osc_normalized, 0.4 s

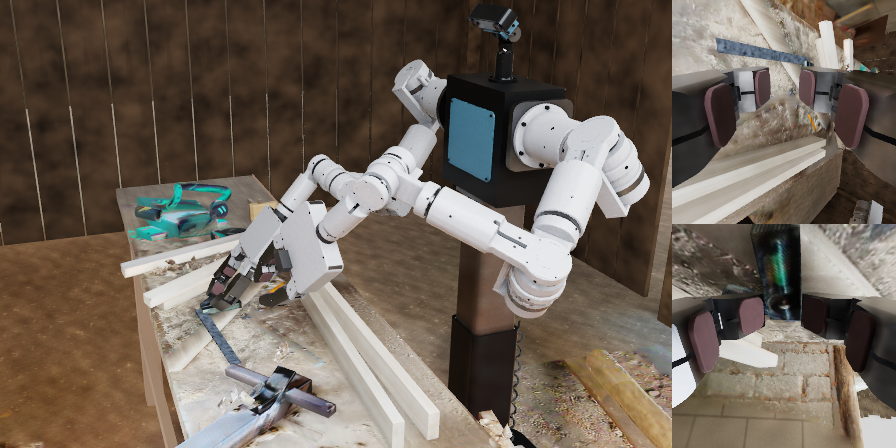R 729 -138 23, 65 -3 -76, 4 100 -1, 27. L 665 143 173, 28 -68 -68, 2 -71 71, 41. Camera 1034 1613 878, -32 -88 -34, -94 34 0

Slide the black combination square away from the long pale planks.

[0.014, 0.011, 0.017, 0.006, -0.005, -0.005, 0.48, 0.000, 0.000, 0.000, 0.000, 0.000, 0.000, 0.21]
